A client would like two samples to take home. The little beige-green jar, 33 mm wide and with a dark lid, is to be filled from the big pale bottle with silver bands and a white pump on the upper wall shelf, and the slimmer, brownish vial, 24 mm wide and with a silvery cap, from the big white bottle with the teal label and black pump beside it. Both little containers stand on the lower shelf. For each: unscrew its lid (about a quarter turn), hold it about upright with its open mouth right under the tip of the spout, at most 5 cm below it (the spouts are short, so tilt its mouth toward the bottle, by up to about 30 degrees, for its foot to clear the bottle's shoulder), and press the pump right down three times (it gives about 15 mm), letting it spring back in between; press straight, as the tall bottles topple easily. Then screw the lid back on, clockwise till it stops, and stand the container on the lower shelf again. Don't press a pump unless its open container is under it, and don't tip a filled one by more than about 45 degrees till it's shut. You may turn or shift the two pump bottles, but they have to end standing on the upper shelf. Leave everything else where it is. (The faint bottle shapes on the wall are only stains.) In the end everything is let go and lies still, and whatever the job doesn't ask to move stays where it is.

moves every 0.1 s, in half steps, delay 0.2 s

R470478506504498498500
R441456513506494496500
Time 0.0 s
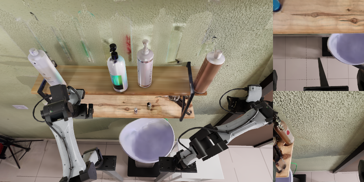C556 R627671354504555583600499496098 L431672338503589545600500495098

R399430520512494495500
R366406525517494491500
R346406524520496493500
R345420522520498497500
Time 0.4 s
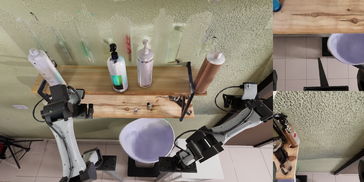C556 R612662358502550586600494501098 L431672338503589545600500495098

R345446514518502505500
R347462508517504511500
R350474494519504515500
R355480486521504515500
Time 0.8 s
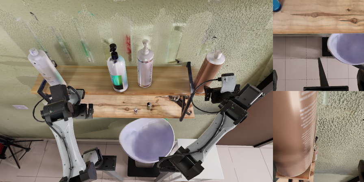C556 R586653362497541591599490507098 L431672338503589545600500495098

R357484486527500518500
R348486492533492522500
R361486506535492524500
R375482521537496526500
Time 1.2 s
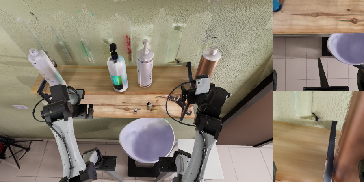C556 R555649360484524596598491518098 L431672338503589545600500495098

R386486532533500524500
R390488530529500524500
R407492521523504519500
R417498511517504515500
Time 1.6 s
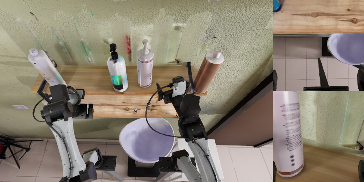C556 R528643364468497595595495532098 L431672338503589545600500495098

R440500499513506513500
R456496492511508511500
R482500495506508506500
R502496498502510504500
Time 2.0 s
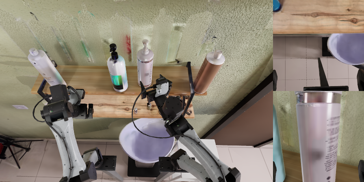C556 R512644365465486593593499536098 L431672338503589545600500495098

R512496499502508502500
R508494496502506502500
R504494496
R504494496
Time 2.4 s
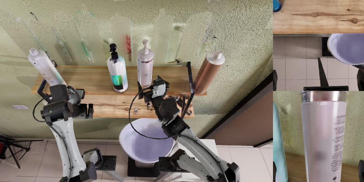C556 R512644365467486594594499533098 L431672338503589545600500495098

R504494496
R502494496
R502494496
R502496498
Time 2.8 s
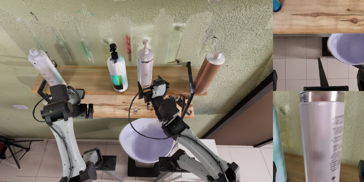C556 R512644365469486594595500532098 L431672338503589545600500495098

R502496498
hold
hold
hold
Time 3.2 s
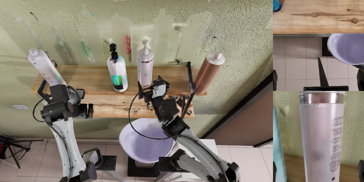C556 R512643365469485594595500531098 L431672338503589545600500495098

hold
R499496516
R500490532
R493486552
R491470562
R487462561
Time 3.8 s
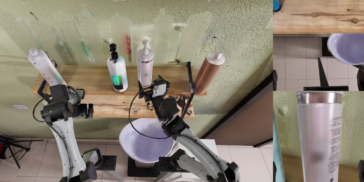C556 R512644370470487595595499530098 L431672338503589545600500495098

R487458555506496504500
R488456545506496506500
R488464539504496506500
R490468532504496506500
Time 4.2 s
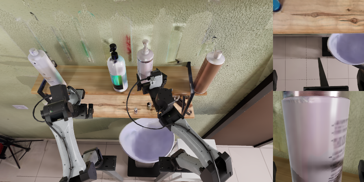C556 R510643378470487595595498530098 L431672338503589545600500495098

R495468526504498506500
R497470516504498506500
R501472510504498506500
R504472508504498506500
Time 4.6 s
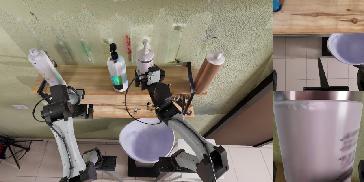C556 R509642382469488594595498531098 L431672338503589545600500495098

R504472508504498506500
R502474506504498506500
R502474506504500506500
R502482504
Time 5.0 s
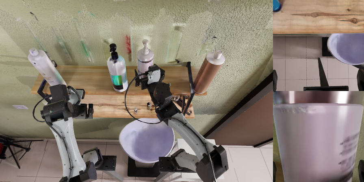C556 R509641382469487594595498531098 L431672338503589545600500495098

R502490504
R502496502
hold
hold
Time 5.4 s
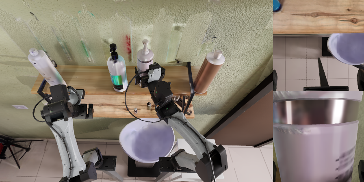C556 R509639383469485594595500531098 L431672338503589545600500495098

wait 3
R500500500500500500494
R500500500500500500494
R500500500500500500489
R500500500500500500489
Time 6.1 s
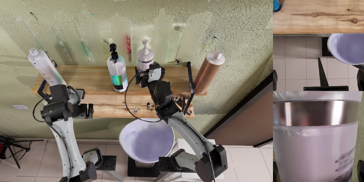C556 R509639383469485594595500531093 L431672338502589545600500495098

R500500500500500500489
R500500500500500500489
R500500500500500500489
R500500500500500500489
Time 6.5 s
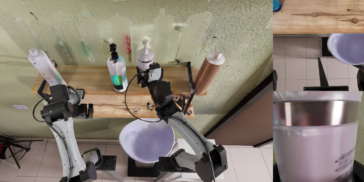C556 R509639383469485594595500531076 L431672338502589545600500495098

R500500500500500500489
R500500500500500500489
R500500500500500500494
R500500500500500500494
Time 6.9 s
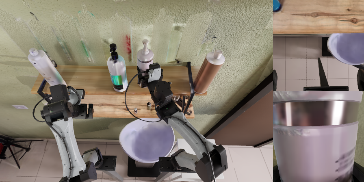C556 R509639383469485594595500531073 L431672338502589545600500495098

R508488500500500500494
R514476499500500500504
R534470496
R552464493
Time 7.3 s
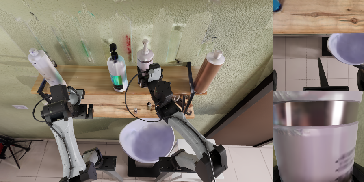C556 R509639383468486594595500532073 L431672338502589545600500495098

R573466488506504502500
R587466483506508500500
R583474479508508500500
R572478474510504501500
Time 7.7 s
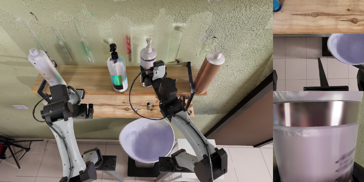C556 R516639385467490594594502534073 L431672338502589545600500495098

R552486471510500501500
R540494470510500501500
R525498473510500501500
R519504479508502498500
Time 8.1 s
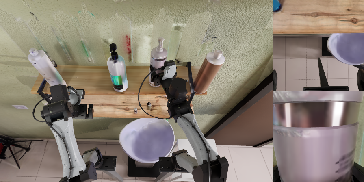C556 R525639384468489594595502533073 L431672338502589545600500495098

R517502483506504498500
R517502487504504498500
R517502489502506498525
R517502489502506498525
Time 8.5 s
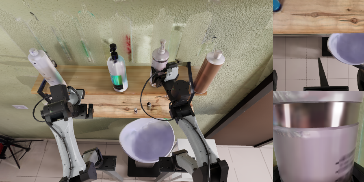C556 R526639382466486593594502535073 L431672338502589545600500495098

R515504489502506498514
R508510494
R506518498
R504520502
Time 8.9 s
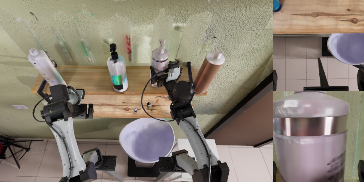C556 R528636381468483593594501533097 L431672338502589545600500495098

R512520471
R521518437
R524530399496498498500
R519542381492494498500
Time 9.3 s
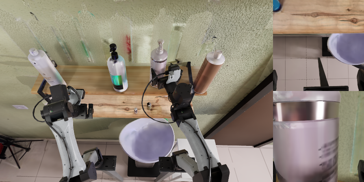C556 R531641374469486594595501531097 L431672338502589545600500495098

R494578390486486495500
R473604406482480493500
R456630433478478491494
R443646451475474489494
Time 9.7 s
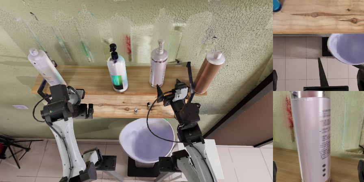C556 R534650357468490594595501532097 L431672338502589545600500495098

R442650471475476489489
R443648483473480486489
R438648503471480484489
R437640515473482484489
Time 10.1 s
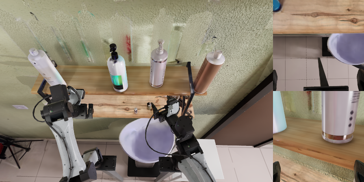C556 R524676350455507589589501545083 L431672338502589545600500495098

R434644530467482480489
R432654536461482476489
R432648536463482476489
R432642528465480476489
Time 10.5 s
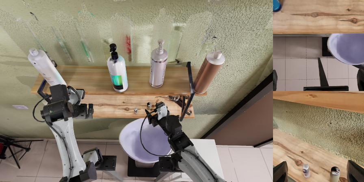C556 R514701357450528582585500552065 L431672338502589545600500495098

R439624519469480480489
R445606513475482485492
R449570511484484491500
R453550509488486495500
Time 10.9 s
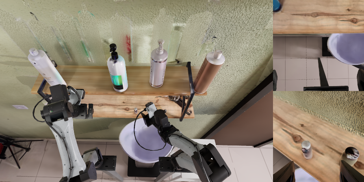C556 R508722361451547573583499556051 L431672338502589545600500495098

R459516510496488500500
R466494508500490504500
R470482504502490504500
R470482504502490506500
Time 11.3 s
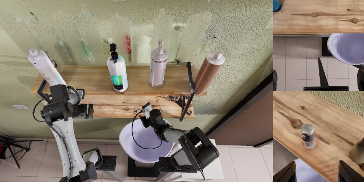C556 R506731362452554569581499558051 L431672338502589545600500495098

R472482502502490504500
R472484502502490504500
R478488501502492504500
R488498497
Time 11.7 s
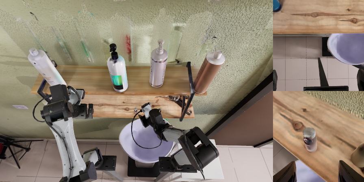C556 R503729363449552568580500560051 L431672338502589545600500495098

R494502498
hold
hold
R500496502
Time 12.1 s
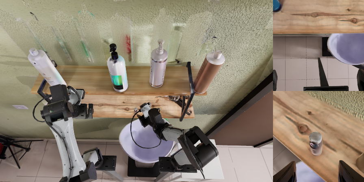C556 R502729362447553567579501562051 L431672338502589545600500495098

hold
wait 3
R489502513
R479506525
R470512534
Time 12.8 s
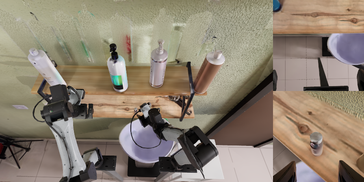C556 R502729363447551567579501562051 L431672338502589545600500495098

R470518538
R474514537
R478512531
R485510523498504498494
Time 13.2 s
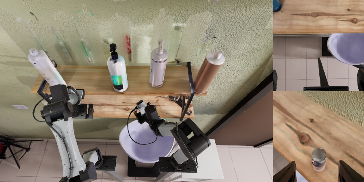C556 R495730369445551566577501563051 L431672338502589545600500495098

R489508519498504498494
R497508512498504498490
R504508506498506498492
R508510502496506498500
